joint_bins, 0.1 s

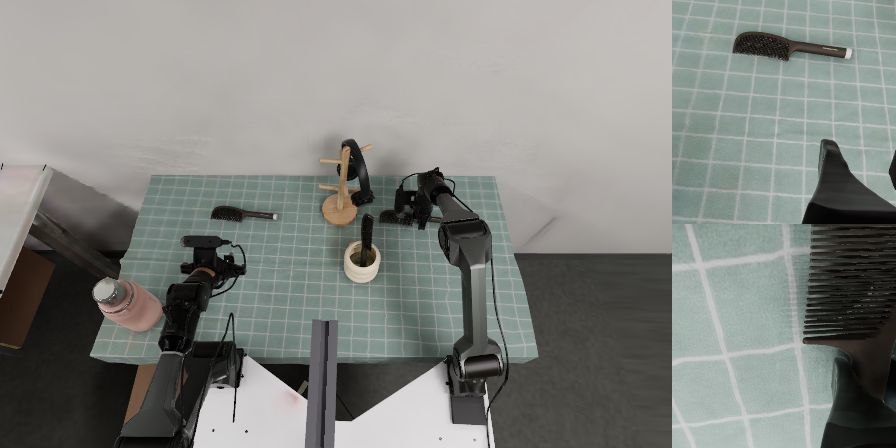R joints 9 140 -103 -1 55 -74, 471 -239 17, 3 -7 -100, 99 -12 4, 20. L joints 0 42 -27 -1 35 1, 224 302 227, 68 1 -73, 1 -100 0, 34. Camera -131 20 1099, 47 1 -88, 3 -100 1

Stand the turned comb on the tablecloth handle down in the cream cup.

127 109 148 130 123 138 22 128 128 128 128 128 128 88
